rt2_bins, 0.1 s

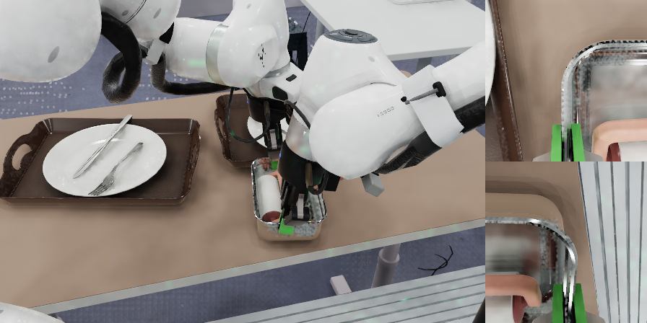R 233 -18 55, 3 14 -99, -98 20 0, 8. L 409 -54 55, -3 -14 -99, -98 21 0, 8. Camera -310 189 632, 77 -19 -61, -23 -97 0

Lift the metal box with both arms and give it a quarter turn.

0 128 128 126 128 128 128 255 128 128 127 128 128 128 254
